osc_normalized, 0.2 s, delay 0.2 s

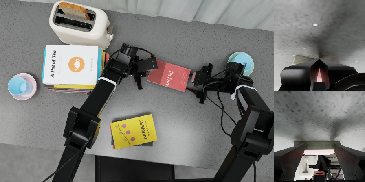R 443 -263 17, 19 69 -70, -96 28 2, 61. L 496 -70 13, 8 -59 -81, 99 15 -1, 0. Camera 310 -9 961, 10 -2 -99, -1 -100 2

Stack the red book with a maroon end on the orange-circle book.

[0.007, 0.059, 0.032, 0.057, -0.010, 0.016, -0.42, -0.036, -0.065, 0.028, -0.038, 0.010, -0.040, 1.00]
